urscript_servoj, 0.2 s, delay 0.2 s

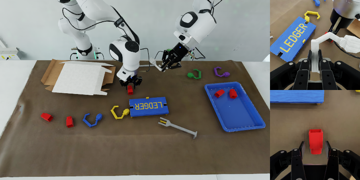R joints 16 13 25 -120 -7 130 41, 430 -43 40, -1 -2 -100, 8 -100 1, 49. L joints -32 -29 -1 -151 -56 150 67, 426 139 214, 32 -63 -70, -82 -56 13, 14. Camera 1041 -46 876, -58 3 -82, 2 100 2
servoj([0.2708, 0.2195, 0.4289, -2.0983, -0.1242, 2.2731, 0.7209]) # right
rq_move(114) # right
servoj([-0.5503, -0.5125, -0.0129, -2.6378, -0.9743, 2.6179, 1.1775]) # left
rq_move(215) # left

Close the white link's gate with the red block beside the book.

servoj([0.2693, 0.2354, 0.4244, -2.1348, -0.1389, 2.3383, 0.7293]) # right
rq_move(255) # left
